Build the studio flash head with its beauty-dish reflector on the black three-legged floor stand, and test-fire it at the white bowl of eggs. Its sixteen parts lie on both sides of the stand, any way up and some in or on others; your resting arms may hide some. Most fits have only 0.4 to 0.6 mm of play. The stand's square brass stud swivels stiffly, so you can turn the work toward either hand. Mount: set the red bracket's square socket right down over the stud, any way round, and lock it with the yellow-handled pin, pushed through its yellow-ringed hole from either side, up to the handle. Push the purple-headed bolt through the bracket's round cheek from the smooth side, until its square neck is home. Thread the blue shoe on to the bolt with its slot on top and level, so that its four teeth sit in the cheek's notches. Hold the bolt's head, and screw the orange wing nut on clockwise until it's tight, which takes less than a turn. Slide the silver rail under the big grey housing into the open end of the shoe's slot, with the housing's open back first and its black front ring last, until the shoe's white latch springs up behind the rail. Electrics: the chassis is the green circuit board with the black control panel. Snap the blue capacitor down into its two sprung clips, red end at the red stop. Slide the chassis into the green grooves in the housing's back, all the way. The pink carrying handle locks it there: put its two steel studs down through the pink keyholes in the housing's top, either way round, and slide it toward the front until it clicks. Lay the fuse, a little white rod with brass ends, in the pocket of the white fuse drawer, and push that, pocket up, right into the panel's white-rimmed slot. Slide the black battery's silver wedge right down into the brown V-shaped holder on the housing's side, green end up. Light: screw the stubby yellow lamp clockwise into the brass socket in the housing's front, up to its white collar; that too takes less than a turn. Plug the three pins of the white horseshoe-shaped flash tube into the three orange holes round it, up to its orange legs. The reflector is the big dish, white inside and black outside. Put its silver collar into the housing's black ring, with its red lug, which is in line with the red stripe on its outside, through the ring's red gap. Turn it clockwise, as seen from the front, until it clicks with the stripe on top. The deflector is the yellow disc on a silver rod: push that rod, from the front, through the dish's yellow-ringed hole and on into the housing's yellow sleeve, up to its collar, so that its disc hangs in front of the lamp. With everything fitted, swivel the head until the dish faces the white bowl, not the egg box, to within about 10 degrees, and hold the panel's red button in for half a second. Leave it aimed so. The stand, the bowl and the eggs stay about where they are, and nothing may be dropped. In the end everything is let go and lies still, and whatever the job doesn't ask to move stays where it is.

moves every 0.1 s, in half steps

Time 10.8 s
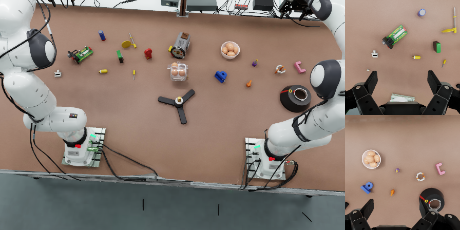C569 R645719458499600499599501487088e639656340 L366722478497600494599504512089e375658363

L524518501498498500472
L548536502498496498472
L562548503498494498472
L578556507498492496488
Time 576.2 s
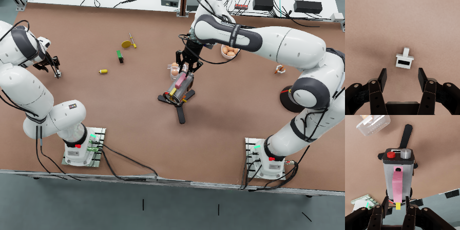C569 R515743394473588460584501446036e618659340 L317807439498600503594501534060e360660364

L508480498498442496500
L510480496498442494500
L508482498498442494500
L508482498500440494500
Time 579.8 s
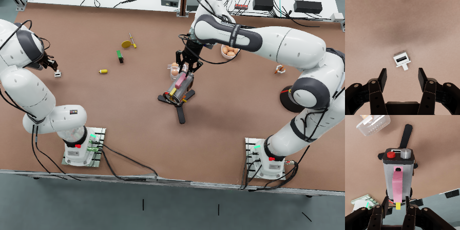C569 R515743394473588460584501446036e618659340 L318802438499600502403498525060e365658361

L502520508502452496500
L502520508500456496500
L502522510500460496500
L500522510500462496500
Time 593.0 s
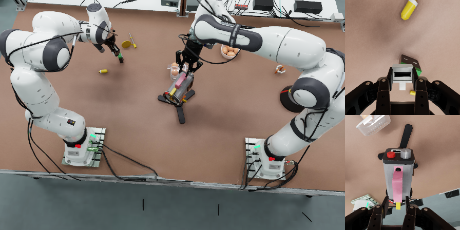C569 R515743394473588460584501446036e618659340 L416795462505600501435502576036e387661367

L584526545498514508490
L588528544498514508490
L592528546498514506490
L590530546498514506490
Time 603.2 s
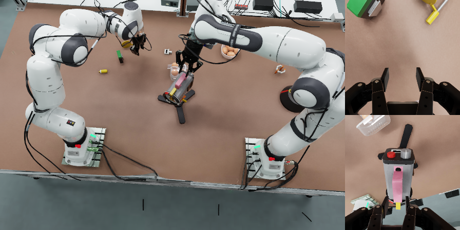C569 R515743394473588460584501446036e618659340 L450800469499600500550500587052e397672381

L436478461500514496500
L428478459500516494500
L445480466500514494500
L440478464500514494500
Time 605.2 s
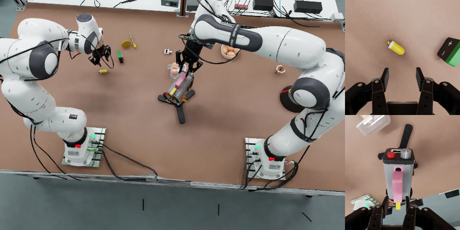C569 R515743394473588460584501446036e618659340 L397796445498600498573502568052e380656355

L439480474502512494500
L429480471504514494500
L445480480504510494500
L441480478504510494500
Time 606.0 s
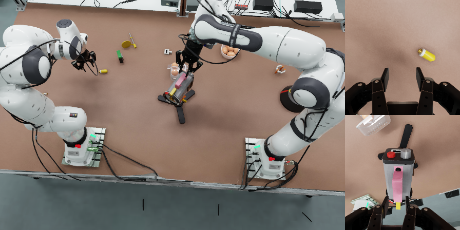C569 R515743394473588460584501446036e618659340 L376796435499600498581503559052e376653346

L437482481504512494500
L427482477506514494500
L441482484506510496500
L437482483506510496500
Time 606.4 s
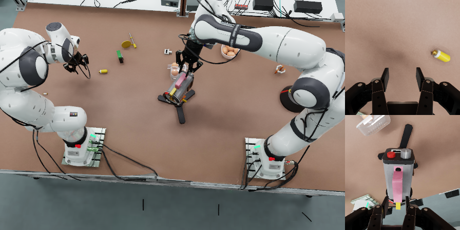C569 R515743394473588460584501446036e618659340 L366796430500600498584502555052e375653343

L433482481506512498500
L421484477504516498500
L435484485504512498500
L429484483504514500500
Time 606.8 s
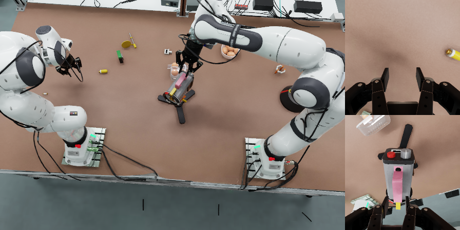C569 R515743394473588460584501446036e618659340 L357797426501600498586500550052e373653340

L423486481504516500500
L413486478506518502500
L429486485506514502500
L425486481506514502500
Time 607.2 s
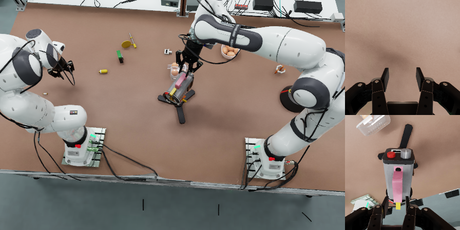C569 R515743394473588460584501446036e618659340 L346798421501600498590500544052e371653339

L423486481504516502500
L411488476504518500500
L425486485504514500500
L421490483504516502500
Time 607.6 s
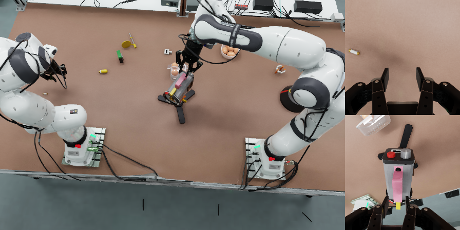C569 R515743394473588460584501446036e618659340 L336798417502600498592499538052e370653337

L419494481504518502500
L409498478504522502500
L423498483504516502500
L417504481502518502500
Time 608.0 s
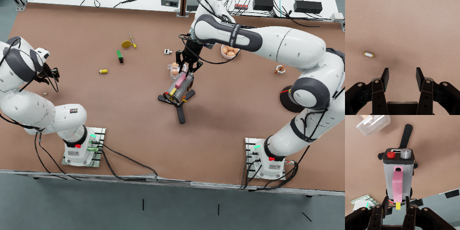C569 R515743394473588460584501446036e618659340 L326798412502600500595498531052e368653336

L413510482502522504500
L411514484500524504500
L403524480500526504500
L403528482498526504500
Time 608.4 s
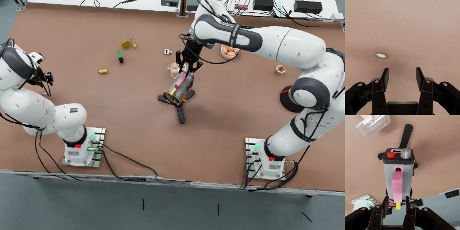C569 R515743394473588460584501446036e618659340 L317800407502600501598498520052e366653337

L416526491498522504500
L426528499498522504500
L436530505498522502500
L444528508498520502500
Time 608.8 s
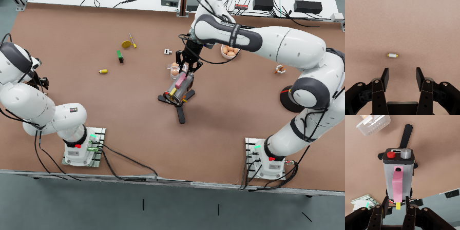C569 R515743394473588460584501446036e618659340 L311804404501600500600499508052e363654342

L452530510498516502500
L459528514500512502500
L465526515500510500500
L467520515500508500500
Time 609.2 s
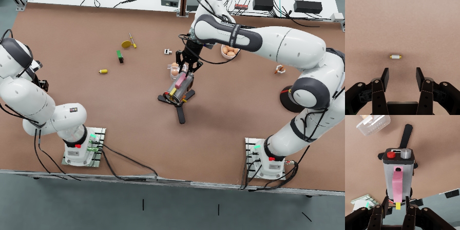C569 R515743394473588460584501446036e618659340 L309808403501600500600499502052e362655347

L469518517
L471518519
L473520519
L475518519
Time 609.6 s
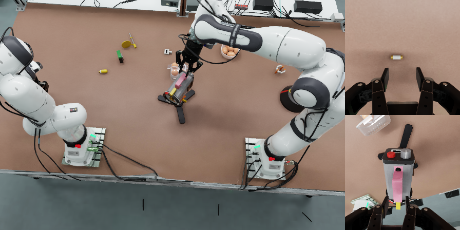C569 R515743394473588460584501446036e618659340 L308810403501600500600499500052e361655350

L475514521
L477510521
L475506523
L477504523
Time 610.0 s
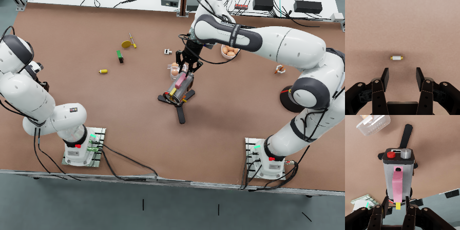C569 R515743394473588460584501446036e618659340 L308811403501600499600499500052e361656352

L477504521
L479504517
L484506511
L490504504
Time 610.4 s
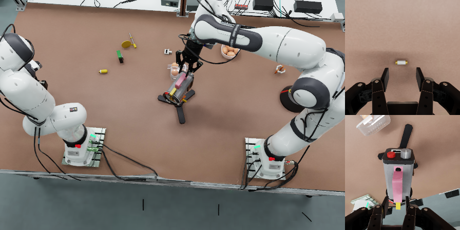C569 R515743394473588460584501446036e618659340 L305812406500600500600500500052e360657354

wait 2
L504496498
L506496498
L506496498
L506496498
L506496498
L506496498
L506496498
L506496498
L506496498
L504494500
L504494500
L502494500
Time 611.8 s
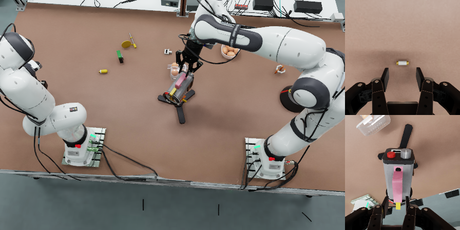C569 R515743394473588460584501446036e618659340 L304812406500600499600500500052e360657355

L502494500
L502496500
hold
hold
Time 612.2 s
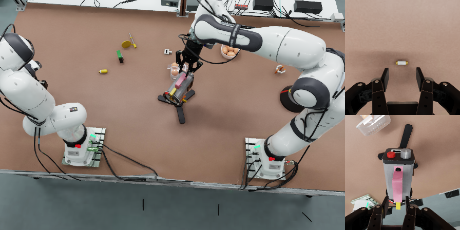C569 R515743394473588460584501446036e618659340 L305811406500600500600500500052e360657354

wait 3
L498514498
L498528498
L498528498
L496538500
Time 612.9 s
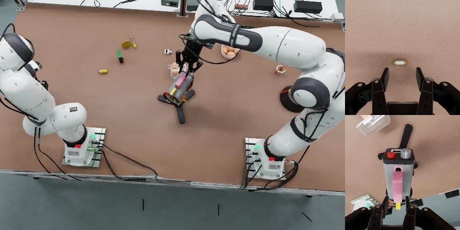C569 R515743394473588460584501446036e618659340 L306812405502600501600498500052e360657354

L492544502
L488548502
L488544502496500504500
L486544501496500504500
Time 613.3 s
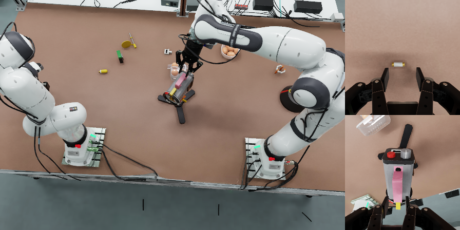C569 R515743394473588460584501446036e618659340 L307815405502600501600498500052e359658357

L486542503
L484542505
L484542505
L484540507
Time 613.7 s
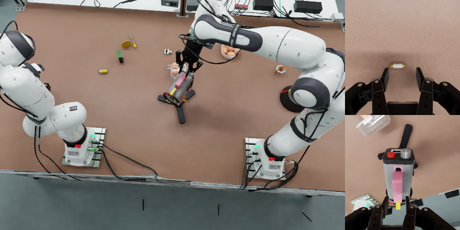C569 R515743394473588460584501446036e618659340 L307818405502600502600498500052e358659359

L484534507
L484530509
L484526509
L484524509
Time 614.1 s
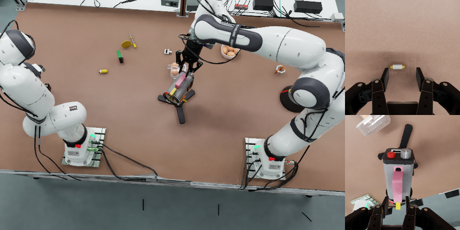C569 R515743394473588460584501446036e618659340 L307819404502600501600498500052e358660361

L484524509
L484524509
L486522507
L490520502
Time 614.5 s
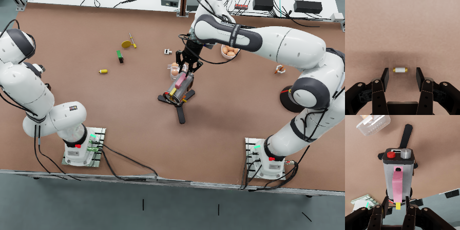C569 R515743394473588460584501446036e618659340 L305820406501600501600499500052e357661363

L494514498
L498506498
hold
L502494500
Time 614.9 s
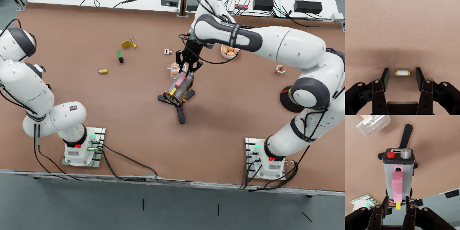C569 R515743394473588460584501446036e618659340 L304823405500600499600500500052e356662366

L504492500
L504492500
L504492500
L504492500
L504492500
L504492500
L504492500
L504492500
L504494498
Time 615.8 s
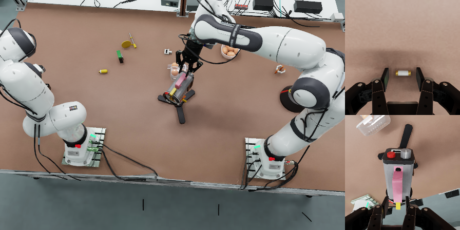C569 R515743394473588460584501446036e618659340 L304822406500600500600500500052e356662365

L506496496
L506500494
L504500494
L502500496
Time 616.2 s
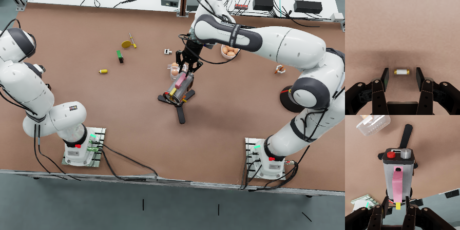C569 R515743394473588460584501446036e618659340 L305822406500600500600500500052e356662365

L500500498498500500460
L500500500498500500460
L500500500498500500460
L500500500498500500464
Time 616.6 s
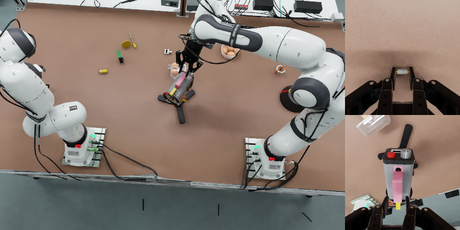C569 R515743394473588460584501446036e618659340 L305822405500600500600500500027e356661364

L500502500498500500474
L500502500498500500474
L500500500500500500474
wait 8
R501512522504488508500 L498480500
R504522542511478516500 L498458500
